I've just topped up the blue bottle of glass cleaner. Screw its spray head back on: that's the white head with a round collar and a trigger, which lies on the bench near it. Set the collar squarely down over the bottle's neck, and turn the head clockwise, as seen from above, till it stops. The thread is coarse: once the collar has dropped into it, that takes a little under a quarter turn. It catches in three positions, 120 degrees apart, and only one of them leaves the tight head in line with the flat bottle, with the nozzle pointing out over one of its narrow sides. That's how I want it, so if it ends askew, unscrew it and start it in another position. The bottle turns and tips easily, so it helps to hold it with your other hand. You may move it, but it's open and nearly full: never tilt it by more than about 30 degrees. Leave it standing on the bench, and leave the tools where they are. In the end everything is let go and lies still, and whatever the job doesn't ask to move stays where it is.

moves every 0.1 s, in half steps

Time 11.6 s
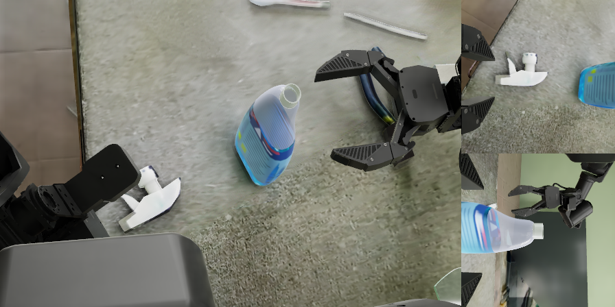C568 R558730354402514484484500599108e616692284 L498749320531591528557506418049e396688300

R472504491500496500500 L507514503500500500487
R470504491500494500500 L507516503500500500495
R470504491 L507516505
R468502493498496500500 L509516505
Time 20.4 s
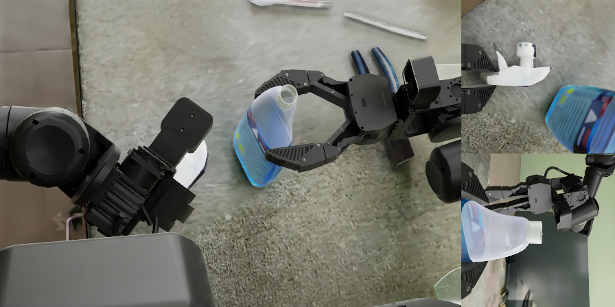C568 R542732350402515485485500599078e618689283 L516755331518595525581500441018e418683313

R498496502500510502490 L499468496498494488490e473484496
R499496504500512502490 L499466496498494488490e473482496
R499494504500512500490 L495466497500496490490
R498496502500512500490 L495466497500496490490
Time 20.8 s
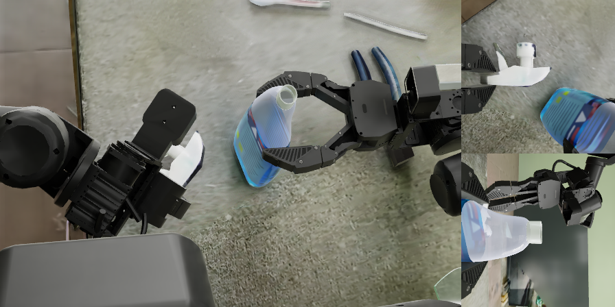C568 R541732351401515493492500600078e620687281 L515750331524594525583494445018e412681312

R501496504500512502490 L500468498500496490490
R501494504500512502490 L504468497498496490490
R499494504500512500490 L506466499498496488490
R499496504500512500490 L508464501500496488490
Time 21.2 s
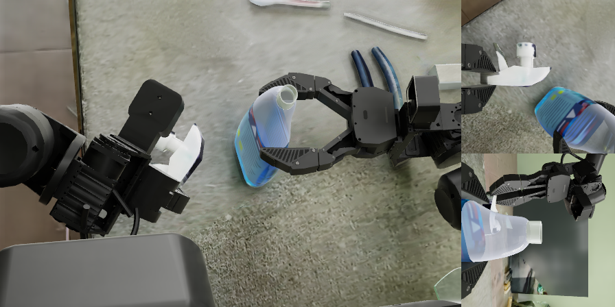C568 R541732351401515501501500600078e622684279 L515744331529592525584488447018e408681310

R499496504500512502490 L508464499500496488490
R501494504500514502490 L508464497500496488490
R500494502500512500490 L506466499500496488490
R500496502500512500490 L510468498498496488490
